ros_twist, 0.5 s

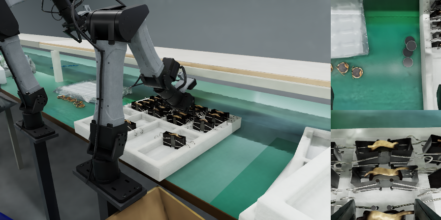R 433 -157 78, 78 -1 -63, -2 -100 0, 55. L 273 270 323, 49 -2 -87, 0 -100 2, 98. Camera -288 -689 400, 70 63 -35, 67 -74 0

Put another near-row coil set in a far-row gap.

right_twist: {linear: {x: 0.007, y: 0.000, z: -0.014}, angular: {x: -0.05, y: 0.12, z: 0.04}}
right_gripper: {position: 0.045}
left_twist: {linear: {x: 0.000, y: 0.000, z: 0.000}, angular: {x: 0.00, y: 0.00, z: 0.00}}
left_gripper: {position: 0.098}
